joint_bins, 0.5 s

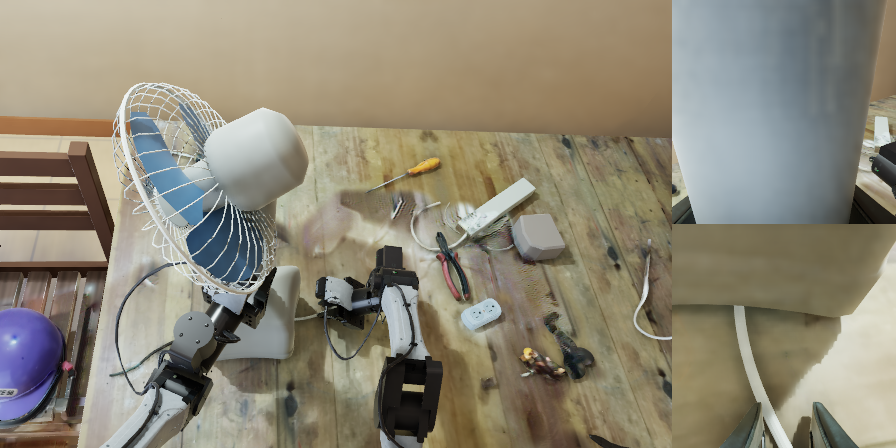R joints -7 155 135 -62 -46 -90, 547 -176 16, 18 70 -69, 98 -12 14, 24. L joints -25 104 66 44 6 2, 494 -24 296, 85 -52 9, -52 -85 -4, 54. Camera -4 -3 1152, 56 -16 -81, -8 -99 13

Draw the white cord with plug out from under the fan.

128 129 130 127 126 127 62 128 128 127 128 128 128 104
